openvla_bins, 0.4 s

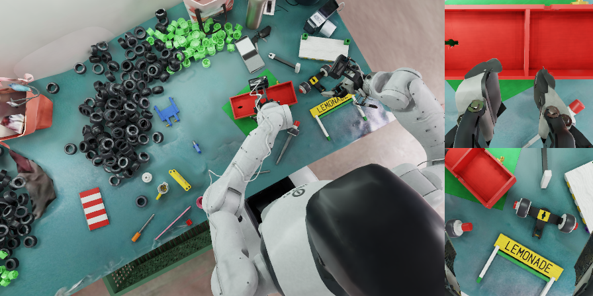R 380 -245 1017, -55 -31 78, 52 -85 3, 120. L 171 -178 1146, 1 -36 93, 96 -25 -11, 30. Camera 1265, 0 -4 -100

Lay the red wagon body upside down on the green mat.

128 128 128 128 128 128 255 134 125 131 128 128 128 61
